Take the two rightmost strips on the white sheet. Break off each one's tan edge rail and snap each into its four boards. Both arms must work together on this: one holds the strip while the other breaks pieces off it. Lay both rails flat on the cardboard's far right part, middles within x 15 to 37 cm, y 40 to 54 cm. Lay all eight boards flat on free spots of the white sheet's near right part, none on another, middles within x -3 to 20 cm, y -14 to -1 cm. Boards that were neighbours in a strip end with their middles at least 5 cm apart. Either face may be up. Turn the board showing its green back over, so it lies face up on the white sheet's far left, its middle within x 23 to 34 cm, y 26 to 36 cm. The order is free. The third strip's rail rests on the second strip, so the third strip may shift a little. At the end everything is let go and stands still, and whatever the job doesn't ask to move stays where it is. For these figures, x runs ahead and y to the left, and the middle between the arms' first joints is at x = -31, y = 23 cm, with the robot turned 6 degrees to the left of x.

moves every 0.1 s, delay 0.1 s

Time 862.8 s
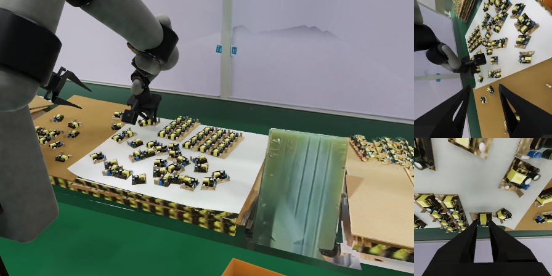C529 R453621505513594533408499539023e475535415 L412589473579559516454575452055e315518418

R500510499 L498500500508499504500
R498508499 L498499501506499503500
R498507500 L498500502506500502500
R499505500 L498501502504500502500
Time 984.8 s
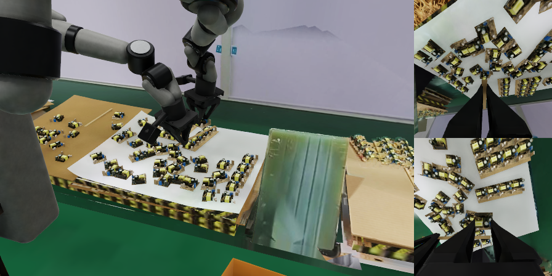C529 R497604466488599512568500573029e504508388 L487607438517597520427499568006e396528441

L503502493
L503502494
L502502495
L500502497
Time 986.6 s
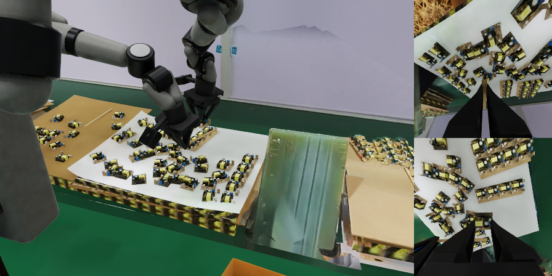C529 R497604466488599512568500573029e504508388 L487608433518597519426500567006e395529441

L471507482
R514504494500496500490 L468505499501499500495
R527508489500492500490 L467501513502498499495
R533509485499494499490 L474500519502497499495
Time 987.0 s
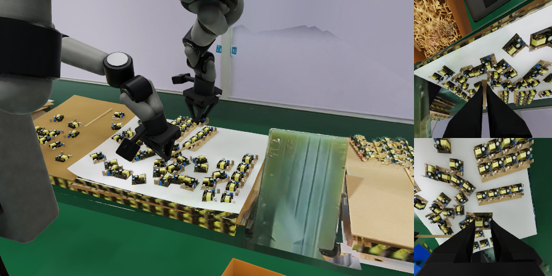C529 R496603467485598513563499577029e504508387 L475611426517597518426501567006e386530443

R539511482498496498490 L475499521502497499495
R534512482498494499490 L474497523501497499495
R534513483498494499490 L472497524
R533516483498494499490 L472498529502497499495
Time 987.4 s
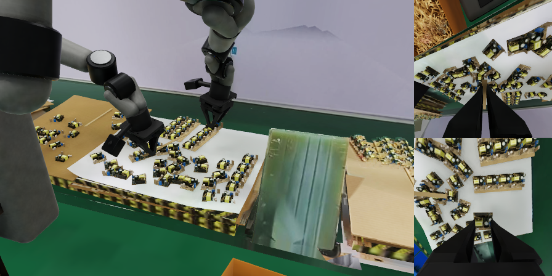C529 R508606463485598512555499584029e506508383 L465611434517597519423500564006e376527445

R528519485499494499490 L474498528502498499495
R523519487499494499490 L475498527502498499495
R519523489499493499490 L476499530502498499495
R515528491499493499490 L477498530501498499495
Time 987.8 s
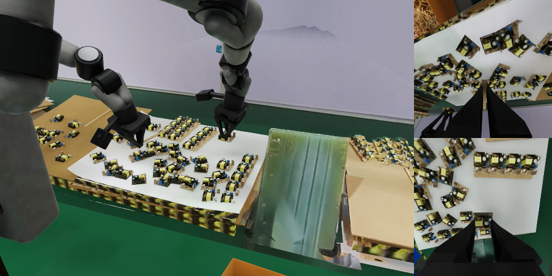C529 R517613459484598510546498589029e507512382 L455612444516596522420500560006e367522445

R511531491498493500490 L478498532
R503526494498496501490 L477498534502498499495
R501520497 L477498539503496499495
R502515498 L478498536502497500495
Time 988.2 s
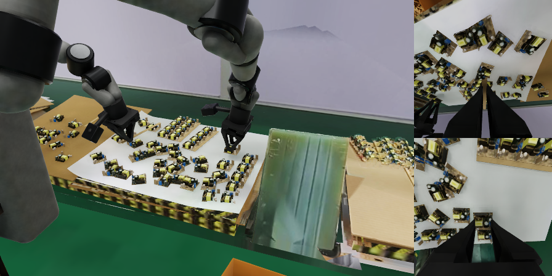C529 R520622457483598508539499592029e507518384 L446612454516596522419500559006e360519444

R503512498 L478498535502497500495
R504510497 L478497536502497499495
R505507498 L477497535502497499495
R505504499500500499515 L476497536502497499495
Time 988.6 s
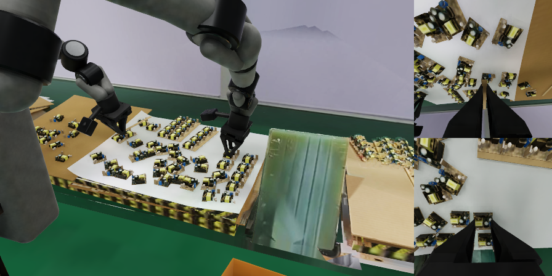C529 R519626457483598507539500592029e507521386 L437613465515596523416500555006e356517443

R505503499500500498515 L477497535502498499495
R505502499500501498514 L478498535502497500495
R504502498 L477498534502497500495
R504502498 L478497533502498499495
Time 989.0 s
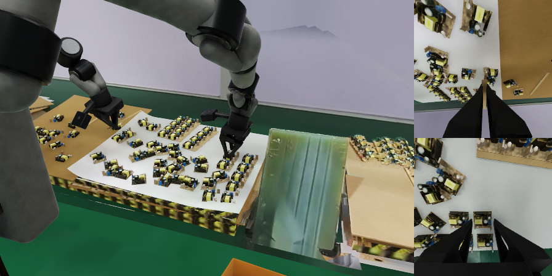C529 R519626457483598507538500592042e506521386 L429614478515596525414500552006e353516442

R505501498 L477498533501498499495
R504493498 L476498533501497500495
R504485498 L476499533501497500495
R506480498 L476500530501497500495
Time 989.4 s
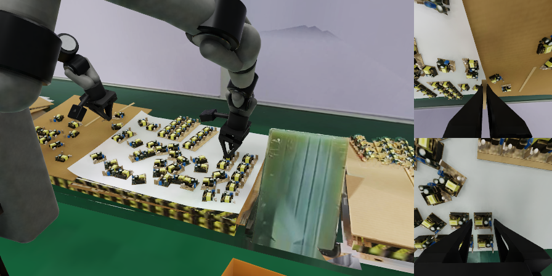C529 R518625457483598507538500593042e507520385 L420613490515595527413500548006e352515442

R509475499 L476501530
R505475497 L477501530501498499495
R502475497 L476501532
R504482498 L484501521500499499495e506500502
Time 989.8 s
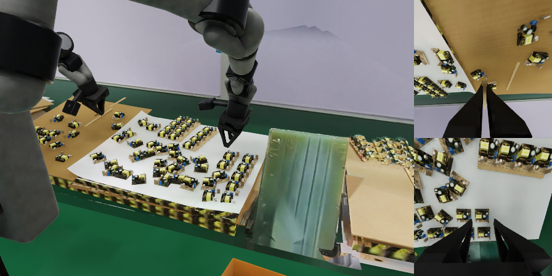C529 R518616458483598508538499593042e508515383 L410614503514595529411499545006e352516442

R505478498 L487504520500498499495
R502473497 L487507524501498499495
R502472499 L485507524
R506484499 L486518516500498500495
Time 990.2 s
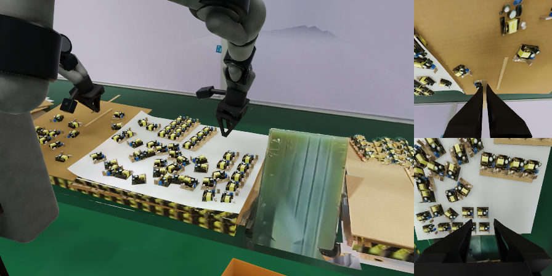C529 R516607459483598508538499593042e508509380 L403616512513594531409499541006e355519444

R506497495 L491527512500498499495
R505502494 L494525508
R504503494 L498521502
R504502495 L503516502
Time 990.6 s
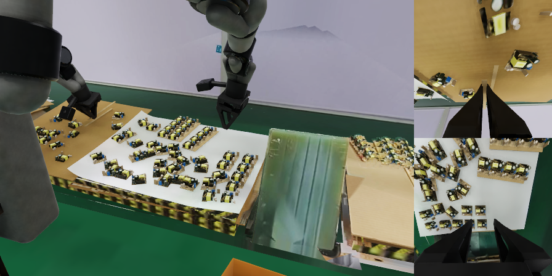C529 R517603459484598509538498593042e508507380 L398625517512594531408499539006e360525445

R504502495 L504512502
R504502495 L503509500
R504502495 L501503501500500499514
R504502495 L501499502500500499514
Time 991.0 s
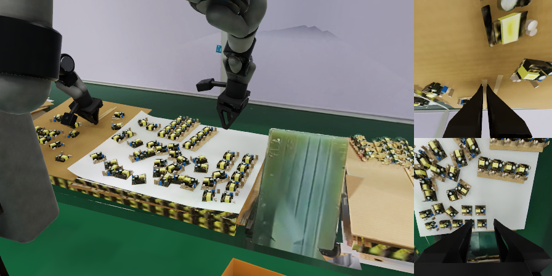C529 R517603459484598509538498593042e508507380 L399630517512594531408499539006e362529445

R503502496 L501498502500500500511
R502502497 L501498501
R501502498 L500498502
L499498502
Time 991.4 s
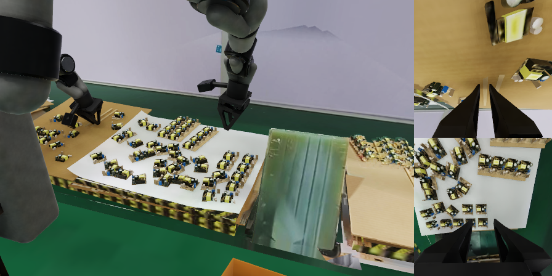C529 R518604458485598508539498592042e508507379 L399630517513594531408500539018e362529445

L499498502
L500498501
L499498501
L499487501
L500475501
L500468499
L497471497
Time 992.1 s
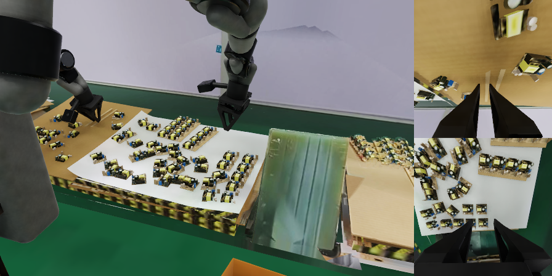C529 R518604458484598508539499592042e508507379 L401625516514594530408501539018e361526445

L495479493
L495488497
L497489498
L499488497
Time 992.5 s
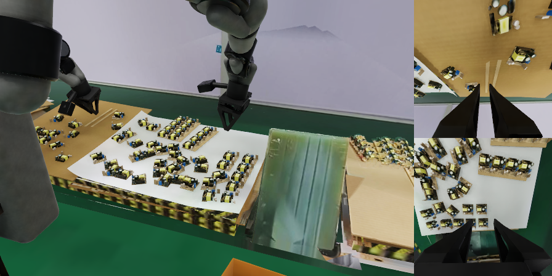C529 R518604458484598508539499592042e508507379 L400619514513594531408500539018e356521444

L499488497
L498489498
L497492498
L498493498
